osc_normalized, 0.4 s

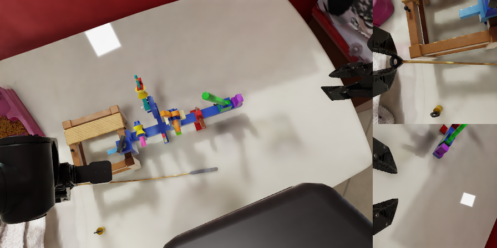R 316 -432 241, 40 28 -87, 57 -82 0, 43. L 293 334 168, 3 22 -97, -98 18 1, 20. Camera 168 29 942, 23 -8 -97, -33 -94 0

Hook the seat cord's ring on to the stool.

[0.000, 0.000, 0.000, 0.000, 0.000, 0.000, 0.07, 0.341, -0.086, 0.094, -0.034, 0.000, -0.159, 1.00]
